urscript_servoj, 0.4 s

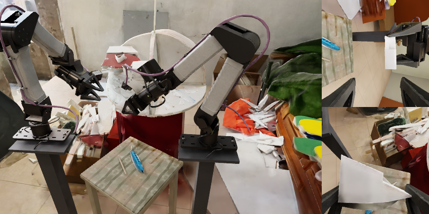R joints 66 71 24 7 -6 -4, 120 -3 686, 22 74 -64, 96 -30 -1, 70. L joints -9 87 41 -54 63 17, 170 132 712, -21 -87 -44, -22 -40 89, 53. Camera -647 -187 1158, 85 6 -52, 7 -100 0
servoj([1.1499, 1.2445, 0.4180, 0.1255, -0.1027, -0.0723]) # right
rq_move(55) # right
servoj([-0.1511, 1.5157, 0.7195, -0.9377, 1.1050, 0.3042]) # left
rq_move(104) # left

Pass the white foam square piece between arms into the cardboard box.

servoj([1.1850, 1.3073, 0.4778, 0.2194, -0.0579, -0.0339]) # right
rq_move(170) # right
servoj([-0.2391, 1.4667, 0.6948, -0.9755, 1.1871, 0.1852]) # left
rq_move(100) # left
